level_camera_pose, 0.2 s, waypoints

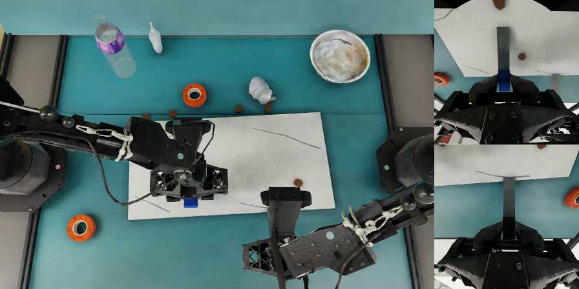R 121 723 -20, 4 100 -1, 100 -4 1, 25. L -63 724 110, -1 99 -10, 100 2 3, 27. Camera 792, -1 96 29, 100 1 0
R530681245504600499600496501025 L484681278499599490600502503027

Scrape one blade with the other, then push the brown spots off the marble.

R532682251506600500600494501000 L484682280497599490600503504000
